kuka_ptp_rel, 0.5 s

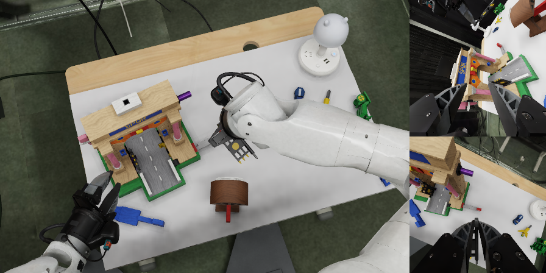R joints -25 -29 7 -114 113 52 -50, 412 -187 254, 32 7 -95, 44 -90 8, 8. L joints 45 -21 15 -117 13 16 29, 359 101 240, 74 -58 -35, -46 -5 -89, 44. Camera 83 -37 1230, 31 -8 -95, -26 -96 0

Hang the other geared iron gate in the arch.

R: PTP_REL {A1 5.86, A2 -5.24, A3 -1.92, A4 -3.61, A5 14.69, A6 -11.16, A7 -16.04}
R: GRIP(0.0)
L: PTP_REL {A1 3.41, A2 -7.75, A3 1.25, A4 3.71, A5 6.52, A6 7.38, A7 7.50}
L: GRIP(44.4)
